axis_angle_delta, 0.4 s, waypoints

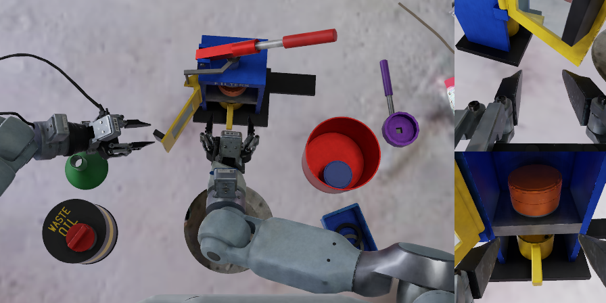R 437 17 143, 88 -5 -47, -6 -100 0, 76. L 402 196 134, 19 -80 -57, -97 -25 4, 39. Camera 127 26 1329, 19 0 -98, 0 -100 0

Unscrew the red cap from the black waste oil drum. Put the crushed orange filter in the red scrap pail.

right position: 0.0 0.1 -0.8; rotation: 0.01 0.07 -1.00 0.4; gripper: 7.7
left position: -10.5 5.6 3.2; rotation: 0.70 0.44 0.56 25.7; gripper: 4.0
